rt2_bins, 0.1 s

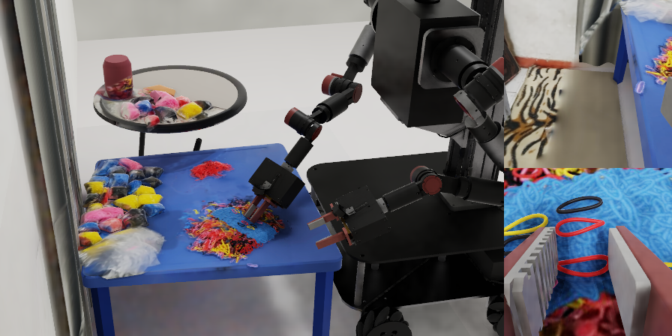R 497 123 27, 68 32 -66, 43 -90 -1, 23. L 390 397 141, 93 -1 -37, -1 -100 1, 70. Camera 810 1720 1118, -17 -85 -50, -98 19 0

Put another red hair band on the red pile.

0 128 128 128 128 128 128 191 128 128 128 128 128 128 0
